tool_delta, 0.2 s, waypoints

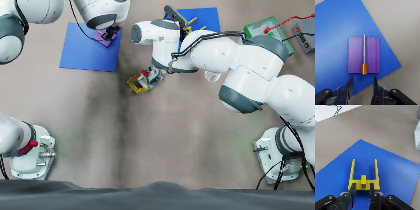R 134 1072 698, 59 65 48, 62 1 -78, 27. L -202 1068 664, -21 97 14, 57 0 82, 38. Camera 1146, 1 96 29, 100 -1 0

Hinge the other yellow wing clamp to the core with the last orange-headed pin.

R499501515500499500501 L500500522500501498493
